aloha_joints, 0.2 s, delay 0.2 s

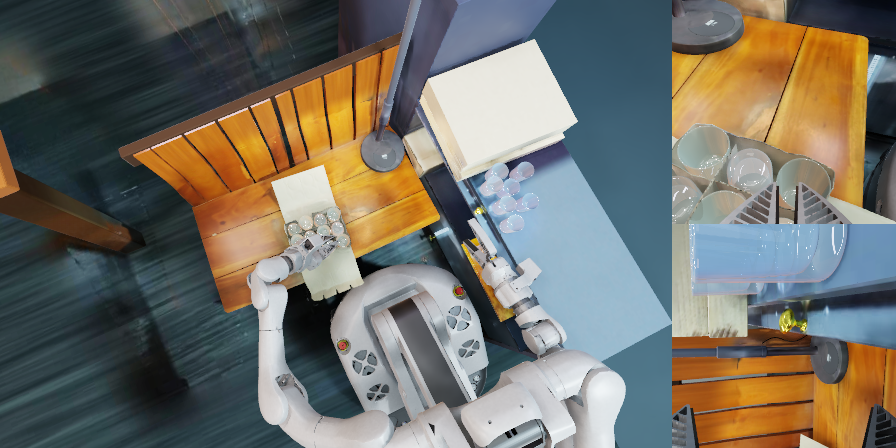R joints -127 16 13 -167 99 -20 -22, 340 -250 309, 93 2 -37, -37 -2 -93, 119. L joints 27 49 31 -91 -13 26 -67, 507 120 105, 11 -68 -72, -97 -23 8, 12. Camera 356 179 1468, 14 -7 -99, -41 -91 0
[0.470, 0.851, 0.540, -1.584, -0.227, 0.458, -1.176, 0.10, -2.214, 0.284, 0.233, -2.917, 1.726, -0.358, -0.376, 0.99]

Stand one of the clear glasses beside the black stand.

[0.432, 0.842, 0.631, -1.547, -0.264, 0.438, -1.099, 0.11, -2.214, 0.284, 0.233, -2.917, 1.726, -0.358, -0.376, 0.99]
